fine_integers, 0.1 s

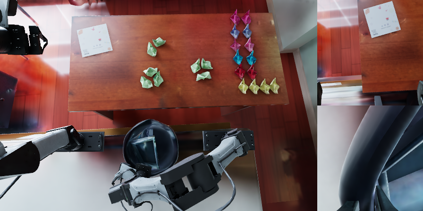R -136 46 -27, 11 -8 -99, 96 -26 13, 14. L 274 353 380, 47 0 -88, -1 -100 0, 98. Camera 2 3 867, 18 -3 -98, -1 -100 3
-13604,4632,-2715,23961,18198,623,1419,27440,35342,37978,30482,-191,7546,9820

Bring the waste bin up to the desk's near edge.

-11252,4781,-1130,24205,18518,1113,0,27437,35339,37979,30480,-189,7546,9820
